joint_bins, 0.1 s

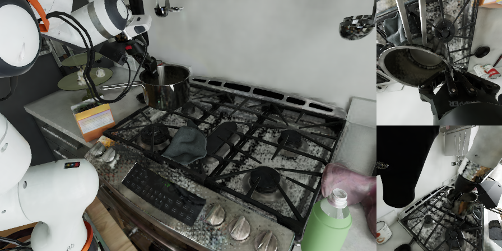R joints 64 -18 -28 -128 -29 128 53, 483 265 246, 39 -1 -92, 5 100 0, 10. Camera 49 -482 589, 50 66 -56, 76 -65 -10

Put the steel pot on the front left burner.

129 128 130 126 128 129 130 1
